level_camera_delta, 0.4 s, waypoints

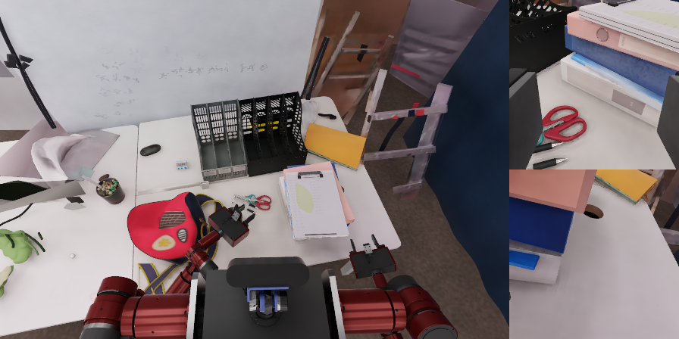R 462 1150 385, -3 35 94, 94 -30 14, 78. L -24 1091 487, 69 26 67, 71 -4 -71, 49. Camera 1311, 1 84 54, 100 -1 0

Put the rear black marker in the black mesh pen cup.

L513496481504507503501
